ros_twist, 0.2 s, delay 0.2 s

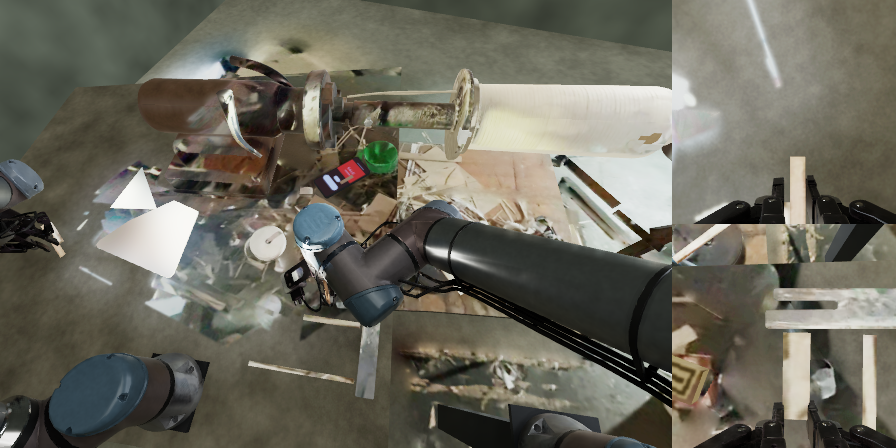R 270 67 345, 0 0 -100, -100 2 0, 21. L 288 868 347, 0 0 -100, -82 57 0, 20. Camera 69 -20 1053, 45 13 -88, 14 -99 -8

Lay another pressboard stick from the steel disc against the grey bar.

right_twist: {linear: {x: 0.002, y: 0.001, z: 0.002}, angular: {x: 0.00, y: 0.00, z: -0.01}}
right_gripper: {position: 0.000}
left_twist: {linear: {x: 0.001, y: 0.003, z: -0.010}, angular: {x: 0.00, y: 0.00, z: 0.00}}
left_gripper: {position: 0.019}
